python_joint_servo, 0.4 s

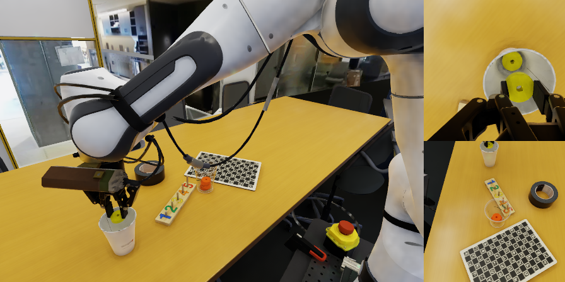R joints 21 21 10 -106 -5 126 87, 549 312 126, -2 -1 -100, 81 59 -2, 35. Camera 106 463 527, 60 -68 -43, -74 -67 2
arm.servo_j([0.360, 0.370, 0.171, -1.842, -0.096, 2.196, 1.515])
arm.gripper.move(0.035)

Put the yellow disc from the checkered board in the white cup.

arm.servo_j([0.360, 0.405, 0.169, -1.870, -0.108, 2.270, 1.520])
arm.gripper.move(0.049)
